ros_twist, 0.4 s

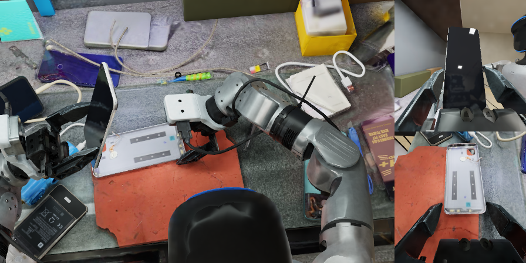R 324 43 21, -9 68 -73, 99 11 -2, 82. L 265 161 217, 15 -88 45, -99 -11 11, 70. Camera -68 46 882, 42 -5 -90, -11 -99 0

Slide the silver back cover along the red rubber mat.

right_twist: {linear: {x: 0.002, y: -0.011, z: 0.013}, angular: {x: 0.00, y: 0.00, z: 0.00}}
right_gripper: {position: 0.082}
left_twist: {linear: {x: 0.000, y: 0.000, z: 0.000}, angular: {x: 0.00, y: 0.00, z: 0.00}}
left_gripper: {position: 0.030}
